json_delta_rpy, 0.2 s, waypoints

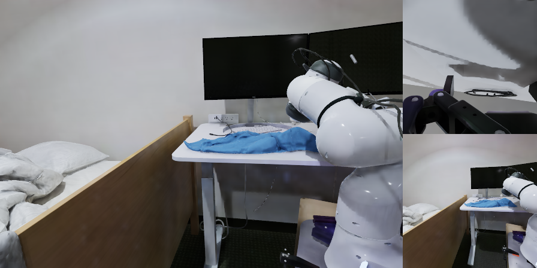R 747 -252 17, 12 -79 -60, 96 25 -14, 88. Camera -525 116 300, 84 48 -24, 49 -87 -5

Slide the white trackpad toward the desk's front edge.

{"arm": {"position": {"x": 4.7, "y": -4.7, "z": -1.5}, "rotation": {"roll": -2.0, "pitch": -0.6, "yaw": -1.5}}}
